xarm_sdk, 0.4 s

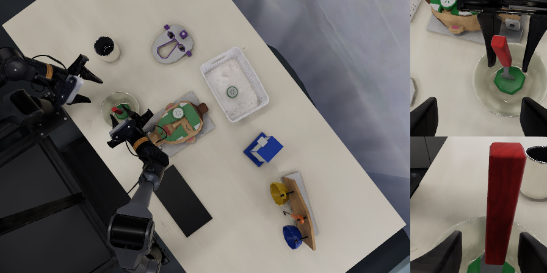R 207 126 109, -5 92 -39, 100 5 0, 40. L 199 200 219, 39 -48 -79, -92 -26 -29, 60. Camera 348 -131 1175, 3 3 -100, 80 -60 0
right.set_servo_cartesian([206.8, 125.7, 108.7, -179.5, -66.7, 92.5])
right.set_gripper_position(343)
left.set_servo_cartesian([198.9, 199.8, 219.3, -159.9, -32.6, -85.1])
left.set_gripper_position(508)

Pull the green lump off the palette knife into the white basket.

right.set_servo_cartesian([209.1, 126.3, 109.2, -180.7, -66.7, 93.3])
right.set_gripper_position(338)
left.set_servo_cartesian([195.3, 206.6, 220.4, -158.5, -33.7, -84.3])
left.set_gripper_position(515)
